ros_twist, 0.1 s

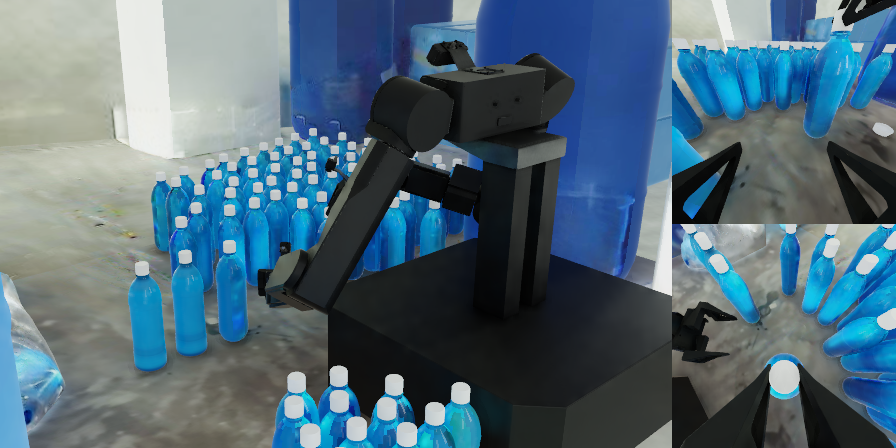R 473 6 299, 46 55 -69, 75 -66 -2, 29. L 425 179 172, 71 -67 -21, -69 -73 2, 99. Camera -976 1230 954, 71 -61 -34, -65 -76 0

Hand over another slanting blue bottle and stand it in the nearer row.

right_twist: {linear: {x: 0.000, y: 0.053, z: 0.008}, angular: {x: 0.01, y: 0.02, z: 0.19}}
right_gripper: {position: 0.000}
left_twist: {linear: {x: 0.012, y: -0.036, z: 0.018}, angular: {x: 0.02, y: -0.04, z: -0.13}}
left_gripper: {position: 0.100}
